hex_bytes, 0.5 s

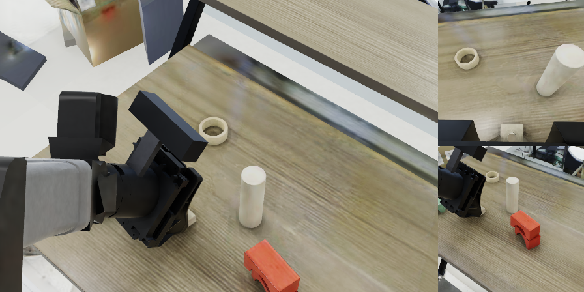R -59 608 395, 56 68 48, 64 0 -77, 26. Camera 621, 0 76 65, 100 0 0

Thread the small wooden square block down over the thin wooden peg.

8038017FE7E28157E66C6
